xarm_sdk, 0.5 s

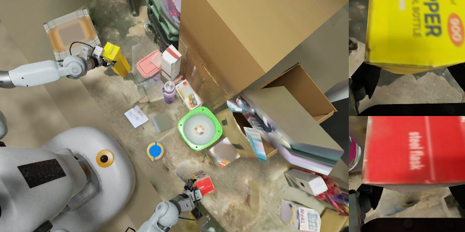R 436 -422 235, 62 -15 -77, -24 -97 0, 74. L 448 485 236, 55 22 -80, 45 -89 6, 79. Camera 434 -171 1361, 10 13 -99, 81 -59 1
right.set_servo_cartesian([435.7, -422.3, 235.0, -179.7, -39.4, -14.3])
right.set_gripper_position(683)
left.set_servo_cartesian([448.4, 484.9, 235.9, 175.9, -36.2, 29.1])
left.set_gripper_position(732)

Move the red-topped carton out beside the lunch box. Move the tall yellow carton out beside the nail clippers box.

right.set_servo_cartesian([438.7, -428.0, 235.1, -180.3, -39.8, -14.4])
right.set_gripper_position(849)
left.set_servo_cartesian([451.3, 490.3, 236.6, 176.3, -36.9, 29.1])
left.set_gripper_position(850)
